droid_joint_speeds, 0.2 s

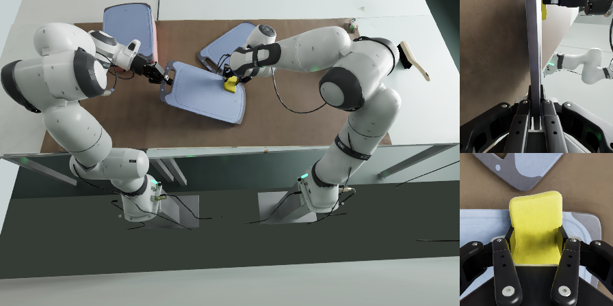R joints 39 10 -2 -129 33 152 19, 460 -24 52, 6 37 -93, -15 -91 -38, 51. L joints -8 4 11 -131 -54 89 48, 405 249 141, -33 -85 -40, -7 -40 91, 9. Camera -289 23 1041, 36 -2 -93, -4 -100 1

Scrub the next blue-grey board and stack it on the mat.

[0.07, -0.39, 0.18, -0.64, 0.34, 0.28, -0.09, 0.87, 0.00, -0.01, 0.00, -0.01, 0.00, 0.00, 0.00, 1.00]
